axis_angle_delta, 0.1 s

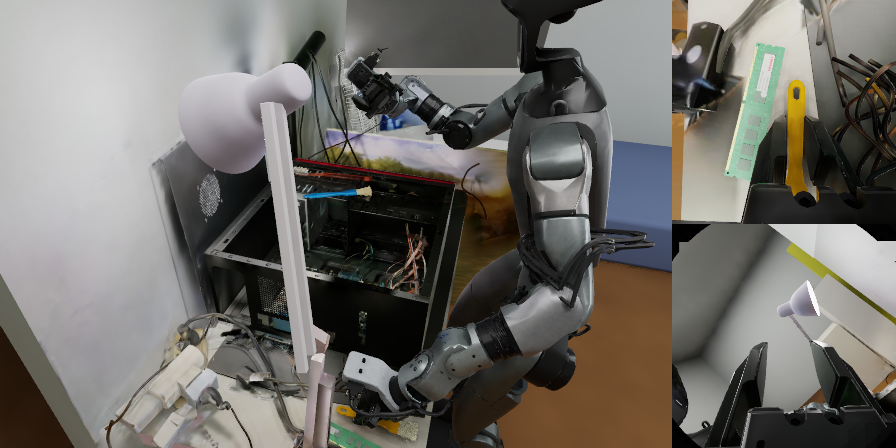R 313 -9 428, 11 90 42, 59 28 -76, 39. L 196 337 13, 59 3 -81, 4 -100 -1, 13. Camera 83 745 679, 29 -77 -57, -94 -35 0

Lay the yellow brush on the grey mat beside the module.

right gripper: 4.0
left position: -0.2 -0.2 -0.2; rotation: -0.61 0.64 -0.46 0.4; gripper: 0.0
